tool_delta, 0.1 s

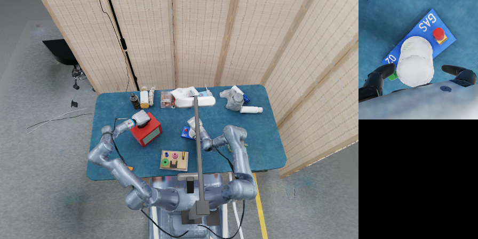R 84 1302 597, 0 100 0, -50 0 86, 75, tips -5 80 136, -15 142 148, -20 78 90, -37 79 82, -54 81 72. L -258 1235 601, 4 100 -4, 74 0 67, 44, tips 1 91 129, 19 126 151, 19 79 82, 36 83 73, 54 83 67. Camera 1397, -1 89 46, 100 2 0

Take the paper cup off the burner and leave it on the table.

R498499503500500500497 L500500500500500500456t500500500i500500500
